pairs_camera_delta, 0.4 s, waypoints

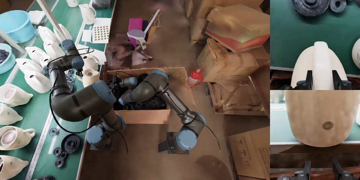R -293 -35 1245, -93 13 33, 5 -88 47, 40. L -445 -138 1068, -10 47 88, -6 -88 47, 35. Camera 1088, -1 -47 -88

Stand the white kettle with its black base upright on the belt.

R: position x=+0 y=+0 z=+0 grip=-1 | L: position x=+13 y=-19 z=-33 rotation rx=+0.0 ry=-4.6 rz=+2.4 grip=-34
